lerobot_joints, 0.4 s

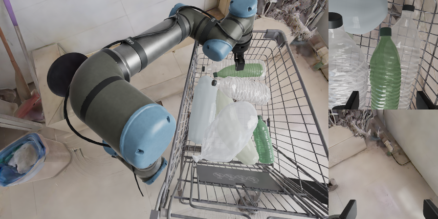R joints -72 -54 -110 -79 83 14, 373 -529 845, 48 0 -88, 3 -100 1, 88. L joints -114 -103 -103 -60 81 -131, 446 82 579, 1 -15 -99, 96 27 -3, 78. Camera -16 198 1360, 23 17 -96, 24 -96 -11
{"right_j1.pos": -71.8, "right_j2.pos": -54.3, "right_j3.pos": -110.5, "right_j4.pos": -79.3, "right_j5.pos": 82.7, "right_j6.pos": 14.5, "right_grip.pos": 100, "left_j1.pos": -114.4, "left_j2.pos": -102.8, "left_j3.pos": -102.9, "left_j4.pos": -59.6, "left_j5.pos": 80.7, "left_j6.pos": -130.8, "left_grip.pos": 90}

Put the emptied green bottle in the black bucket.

{"right_j1.pos": -71.8, "right_j2.pos": -54.3, "right_j3.pos": -110.5, "right_j4.pos": -79.3, "right_j5.pos": 82.7, "right_j6.pos": 14.5, "right_grip.pos": 100, "left_j1.pos": -112.0, "left_j2.pos": -105.4, "left_j3.pos": -104.5, "left_j4.pos": -61.8, "left_j5.pos": 81.8, "left_j6.pos": -129.0, "left_grip.pos": 68}
